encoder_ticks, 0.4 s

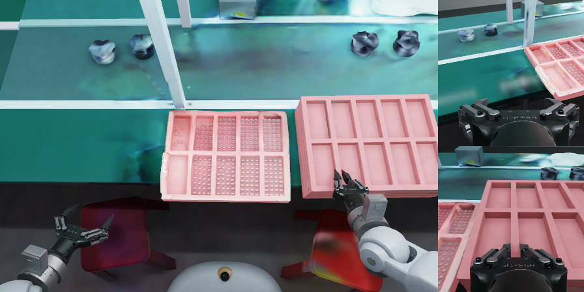R joints -46 2 -38 126 82 5 37, 425 -339 112, 79 2 -62, 2 -100 0, 16. L joints 129 -70 -74 -135 -27 30 30, 298 353 152, 77 -19 -60, -26 -96 -3, 102. Camera 157 -12 1016, 36 3 -93, 2 -100 -3
1529,2074,1614,3481,2978,2102,2465,16,3520,1248,1209,513,1742,2391,2386,102

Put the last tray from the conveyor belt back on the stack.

1524,2081,1609,3474,2970,2108,2466,40,3520,1248,1209,513,1742,2391,2386,102
